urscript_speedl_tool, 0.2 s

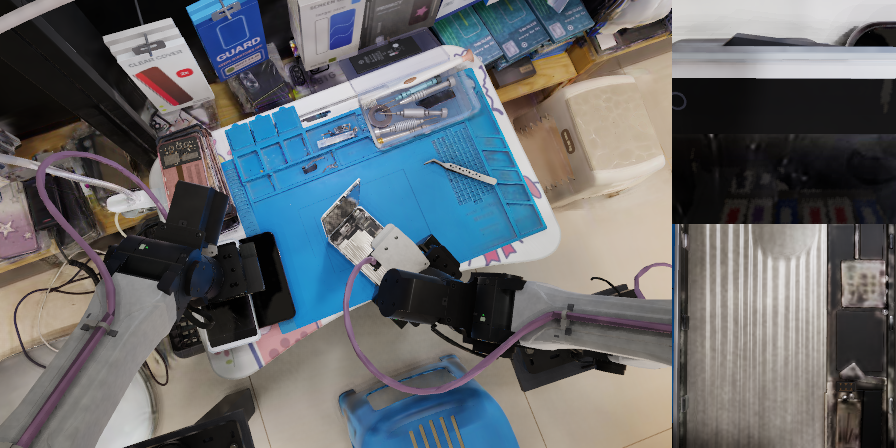R 97 728 40, -32 90 30, 68 0 73, 76. L -173 692 24, 0 100 -1, 96 1 26, 90. Camera 745, 0 99 16, 100 0 0

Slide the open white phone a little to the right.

speedl(in_tool([-0.002, -0.001, -0.001, 0.00, 0.00, 0.00]), a=5) # right
rq_move(70) # right
speedl(in_tool([0.000, 0.000, 0.000, 0.00, 0.00, 0.00]), a=5) # left
rq_move(0) # left
